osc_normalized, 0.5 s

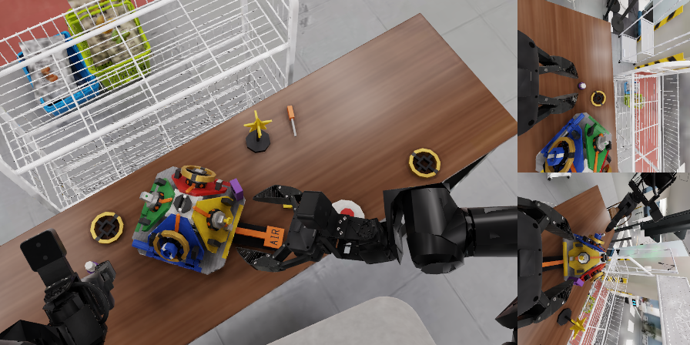R 393 -52 159, 66 61 -45, 66 -75 -4, 94. L 453 224 140, 50 -2 -87, -4 -100 0, 38. Camera 152 51 1089, 31 -18 -93, -51 -86 0

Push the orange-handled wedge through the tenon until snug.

[0.173, -0.359, 0.072, -0.043, 0.349, -0.233, 0.35, 0.000, 0.000, 0.000, 0.000, 0.000, 0.000, 0.22]
